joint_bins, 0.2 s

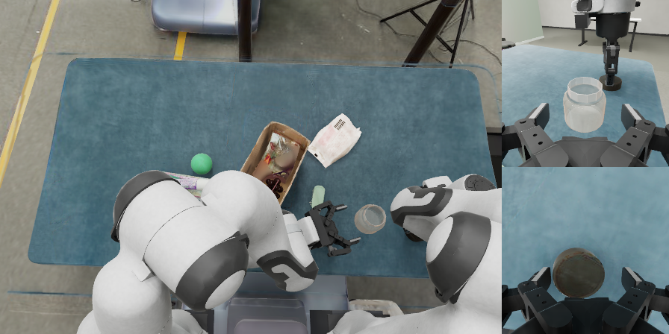R joints 13 7 -43 -162 6 166 -93, 298 -451 32, -5 -4 -100, 22 -98 3, 85. L joints -18 23 -30 -146 -155 125 139, 294 -226 92, 30 -91 -30, -95 -31 1, 85. Camera 73 56 1139, 34 -1 -94, 0 -100 1

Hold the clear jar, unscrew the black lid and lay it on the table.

111 102 135 129 89 106 155 254 128 128 128 128 128 128 128 255
